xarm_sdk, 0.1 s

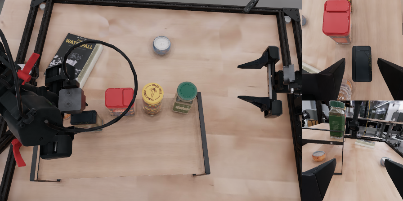R 6 -213 159, 2 99 -13, 99 0 12, 80. L -138 179 233, 7 -44 -90, -99 -13 -2, 54. Camera -270 23 751, 33 1 -94, 6 -100 1
right.set_servo_cartesian([5.9, -213.5, 159.4, 136.9, -79.5, 132.5])
right.set_gripper_position(850)
left.set_servo_cartesian([-138.4, 179.2, 233.0, -179.0, -26.2, -83.0])
left.set_gripper_position(574)

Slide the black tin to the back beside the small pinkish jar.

right.set_servo_cartesian([6.0, -213.5, 159.3, 137.3, -79.5, 132.1])
left.set_servo_cartesian([-138.5, 179.2, 224.9, -179.1, -26.2, -83.0])
left.set_gripper_position(566)
